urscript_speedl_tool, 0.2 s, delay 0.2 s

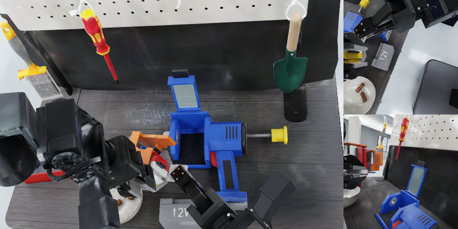R -116 691 292, -57 17 80, 27 96 -2, 7. L -180 655 263, 27 96 -2, -93 26 -25, 22. Camera 856, -16 84 52, 98 19 0

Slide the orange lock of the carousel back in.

speedl(in_tool([0.000, 0.000, 0.000, 0.00, 0.00, 0.00]), a=5) # right
rq_move(255) # right
speedl(in_tool([-0.036, -0.046, -0.012, 0.03, -0.01, -0.61]), a=5) # left
rq_move(203) # left
